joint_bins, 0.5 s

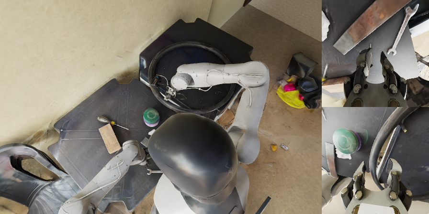R joints -125 36 118 -103 24 8 47, 458 -313 162, 29 13 -95, 39 -92 -1, 61. L joints 8 -61 9 -108 30 -38 -59, 277 18 48, -12 -22 -97, -87 49 0, 21. Camera 59 127 1198, 32 -31 -90, -69 -72 0

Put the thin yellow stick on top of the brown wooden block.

128 128 128 128 128 128 128 134 128 125 128 137 131 122 132 45
